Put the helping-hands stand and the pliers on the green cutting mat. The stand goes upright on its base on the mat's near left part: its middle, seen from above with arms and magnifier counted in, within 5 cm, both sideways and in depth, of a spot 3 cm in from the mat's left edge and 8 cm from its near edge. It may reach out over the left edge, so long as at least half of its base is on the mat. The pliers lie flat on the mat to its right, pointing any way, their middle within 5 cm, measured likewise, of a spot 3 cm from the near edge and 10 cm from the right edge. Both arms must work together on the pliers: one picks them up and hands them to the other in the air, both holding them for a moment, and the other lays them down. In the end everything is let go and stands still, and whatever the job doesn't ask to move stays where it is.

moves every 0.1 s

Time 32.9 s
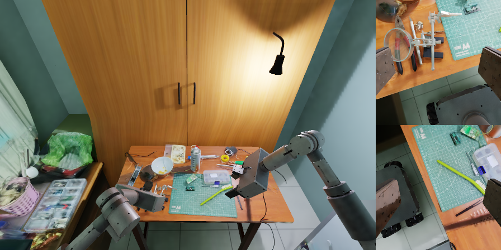C538 R539649348457588520542500591078e615627267 L465665346517585550594500467075e397629242 E500537

L498519502496500502490
L497528503494500502478e491502519
L497534504493500502480e489502523
L496534507494500503482
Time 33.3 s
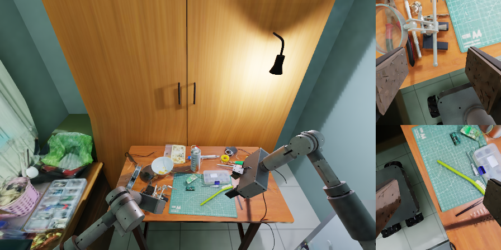C538 R539649348457588520542500591078e615627267 L463678347514590542594501467049e394629248 E500537

L499532508495500502487
L502528509498500501495
L503525511e494500513
L502519509e492500513
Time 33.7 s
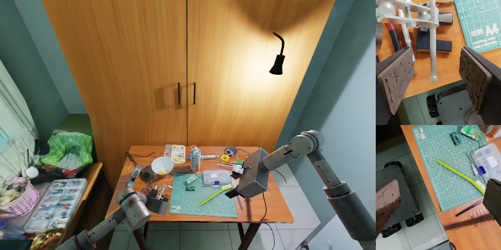C538 R539649348457588520542500591078e615627267 L464689351513591539595501467041e395629253 E500537

L501514507
L501507504500500500460
L500502501500500500460
L500500501500500500479
